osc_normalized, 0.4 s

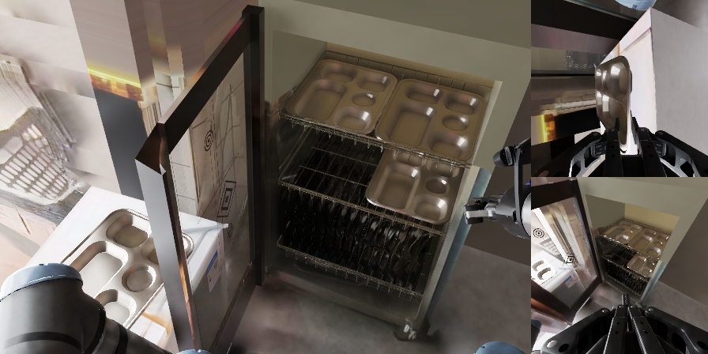R 107 -186 568, 74 -8 -67, -8 -100 3, 0. L 313 573 206, 63 -63 -45, -32 32 -89, 22. Camera -353 298 1179, 69 -20 -69, -28 -96 0

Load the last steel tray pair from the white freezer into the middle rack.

[0.000, 0.000, 0.000, 0.000, 0.000, 0.000, 1.00, 0.008, -0.010, 0.003, 0.000, 0.000, 0.000, 0.49]
